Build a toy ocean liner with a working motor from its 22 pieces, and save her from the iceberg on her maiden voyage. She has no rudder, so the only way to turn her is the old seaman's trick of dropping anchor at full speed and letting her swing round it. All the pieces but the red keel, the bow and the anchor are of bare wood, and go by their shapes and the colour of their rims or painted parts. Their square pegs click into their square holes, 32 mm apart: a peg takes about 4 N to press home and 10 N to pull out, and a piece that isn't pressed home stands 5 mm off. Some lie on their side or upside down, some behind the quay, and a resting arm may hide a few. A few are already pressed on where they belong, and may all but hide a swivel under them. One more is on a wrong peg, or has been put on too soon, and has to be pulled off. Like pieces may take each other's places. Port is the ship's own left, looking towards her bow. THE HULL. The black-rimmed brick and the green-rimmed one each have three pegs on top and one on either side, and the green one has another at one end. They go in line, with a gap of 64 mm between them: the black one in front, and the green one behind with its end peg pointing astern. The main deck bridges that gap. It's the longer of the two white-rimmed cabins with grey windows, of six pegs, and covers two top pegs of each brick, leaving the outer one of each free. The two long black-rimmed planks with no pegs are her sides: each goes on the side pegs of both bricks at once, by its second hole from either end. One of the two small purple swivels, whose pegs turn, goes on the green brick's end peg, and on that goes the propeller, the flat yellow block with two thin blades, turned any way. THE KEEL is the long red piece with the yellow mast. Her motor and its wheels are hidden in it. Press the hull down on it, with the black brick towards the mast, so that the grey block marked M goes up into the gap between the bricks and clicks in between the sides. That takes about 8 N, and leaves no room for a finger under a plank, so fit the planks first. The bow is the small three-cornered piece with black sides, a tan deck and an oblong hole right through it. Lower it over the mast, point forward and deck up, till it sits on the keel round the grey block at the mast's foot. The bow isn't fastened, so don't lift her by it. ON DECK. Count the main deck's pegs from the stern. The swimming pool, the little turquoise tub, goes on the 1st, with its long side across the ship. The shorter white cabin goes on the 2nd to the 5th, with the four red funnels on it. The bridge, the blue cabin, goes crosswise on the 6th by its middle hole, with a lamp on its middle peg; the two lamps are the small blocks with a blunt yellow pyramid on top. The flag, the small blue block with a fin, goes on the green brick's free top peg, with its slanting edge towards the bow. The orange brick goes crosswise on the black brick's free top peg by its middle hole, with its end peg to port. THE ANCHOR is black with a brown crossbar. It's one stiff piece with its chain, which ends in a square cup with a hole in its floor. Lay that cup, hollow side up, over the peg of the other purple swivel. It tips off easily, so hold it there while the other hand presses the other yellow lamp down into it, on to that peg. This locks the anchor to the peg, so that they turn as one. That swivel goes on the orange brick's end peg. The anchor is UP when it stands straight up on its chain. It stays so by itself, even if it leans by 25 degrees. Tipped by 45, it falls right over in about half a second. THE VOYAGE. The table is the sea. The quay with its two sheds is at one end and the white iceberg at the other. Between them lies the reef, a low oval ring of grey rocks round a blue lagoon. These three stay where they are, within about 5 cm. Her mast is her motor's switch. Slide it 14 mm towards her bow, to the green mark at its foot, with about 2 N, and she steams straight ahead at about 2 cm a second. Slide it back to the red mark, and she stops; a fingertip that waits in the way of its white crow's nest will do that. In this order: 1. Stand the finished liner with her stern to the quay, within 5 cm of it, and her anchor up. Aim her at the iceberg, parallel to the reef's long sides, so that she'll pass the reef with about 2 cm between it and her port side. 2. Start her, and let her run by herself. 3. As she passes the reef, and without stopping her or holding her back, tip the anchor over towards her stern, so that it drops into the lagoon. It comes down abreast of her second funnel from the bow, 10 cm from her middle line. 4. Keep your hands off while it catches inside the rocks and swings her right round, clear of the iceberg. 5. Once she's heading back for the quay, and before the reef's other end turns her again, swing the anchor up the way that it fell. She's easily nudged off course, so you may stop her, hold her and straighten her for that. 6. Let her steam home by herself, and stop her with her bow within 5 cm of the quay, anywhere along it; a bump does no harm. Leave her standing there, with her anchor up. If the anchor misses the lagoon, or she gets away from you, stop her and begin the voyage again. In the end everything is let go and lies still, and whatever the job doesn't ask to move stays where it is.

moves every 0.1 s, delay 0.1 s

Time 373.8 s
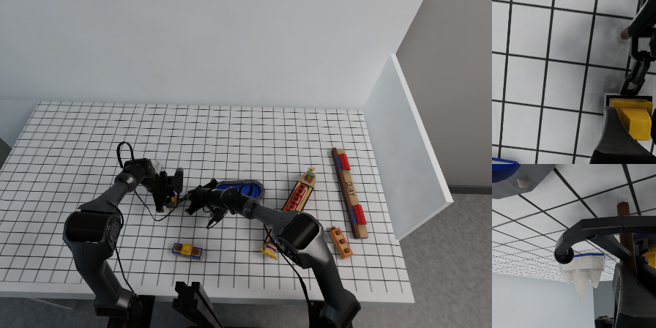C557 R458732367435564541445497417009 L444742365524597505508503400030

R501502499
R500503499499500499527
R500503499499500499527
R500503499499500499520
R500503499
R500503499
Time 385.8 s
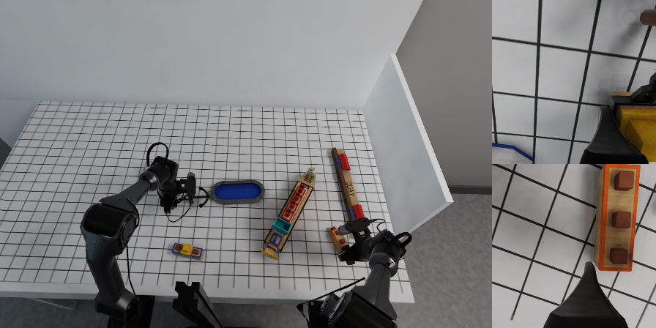C557 R591733318493597524596499529055 L442745364491600501509502400038

L501484501
L501487501
L501490501
L501491501
L501492502
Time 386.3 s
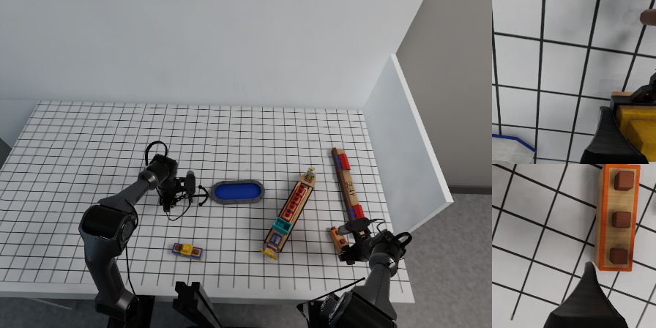C557 R591733318493597524596499529055 L441743364491600501510502400038

L501492502
L501492502
L501492501
L501492501
L501494501
L501495501
L501495501
L501495501
L501495500
L501495500
L501495500
L501495500
L501495500
L501496500
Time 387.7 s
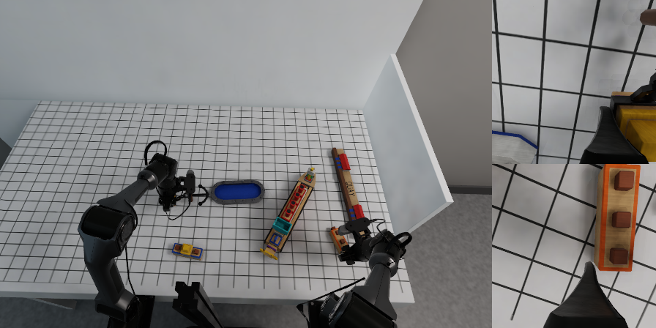C557 R591733318493597524596499529055 L441742364491600502509503400038

L501498501
hold
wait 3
R500507503
R500514505
R499519506
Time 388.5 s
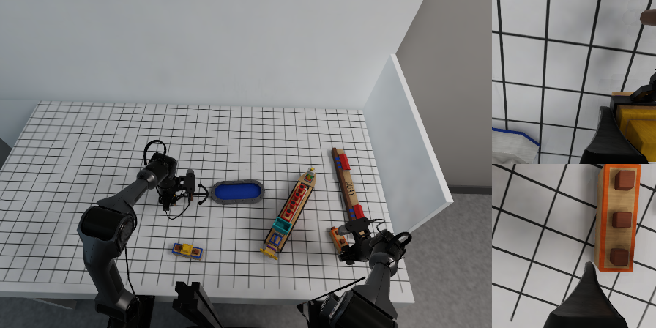C557 R591735318493597524596500529055 L441741365491600502509503400038

R499519507
R500517506
R500515506
R500512505
R500511504
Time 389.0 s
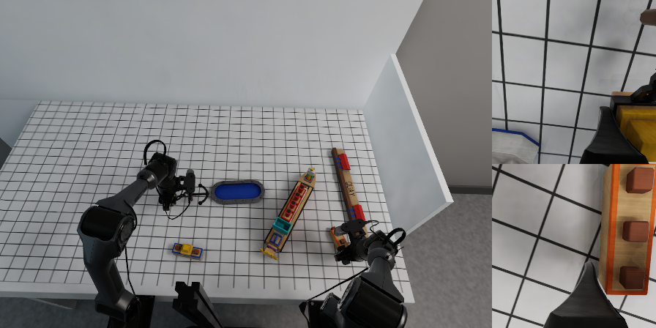C557 R591742320493597524596500529055 L442741365492600502509503400038

R500506503
R500503502
R500501501501500500464
R500500500501500500464
R500500500500500500477
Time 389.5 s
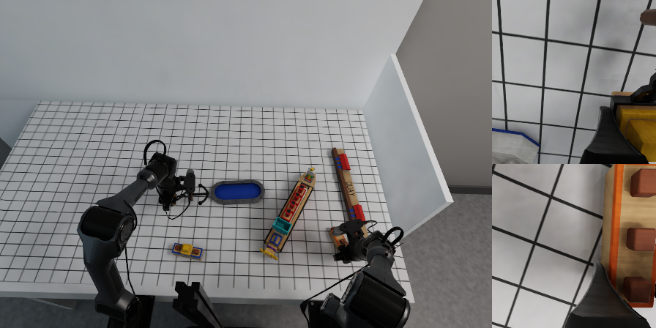C557 R590743321493597524596499529036 L442741365492600502509503400038

R500500500500500500489
R500500500500500500488
R500500500500500500488
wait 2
R500490500
R500480500
R501468504501500500490
R503460507502500499490
R502457512504499499490
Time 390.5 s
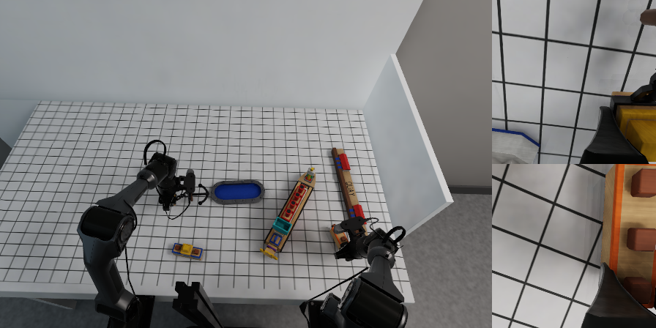C557 R590736323493596526595499530031 L442741365492600502509503400038

R499456515505497498490
R497455516505496498490
R489456516506493499490
R483458516507491500490
R478460515507490500490
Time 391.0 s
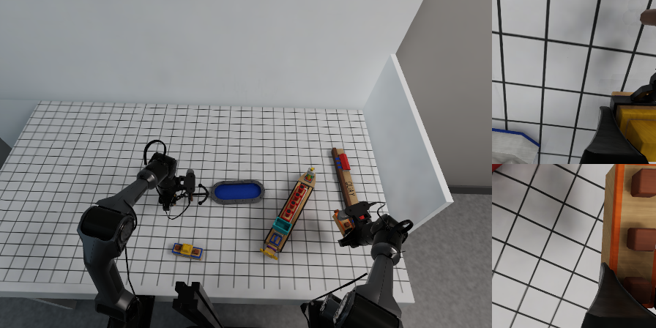C557 R588721329491595531593496537031 L442741365492600502509503400038

R483470511505493500490
R478473509506492501490
R471473509506490502490
R466471510507487503490
R462471508507486504490
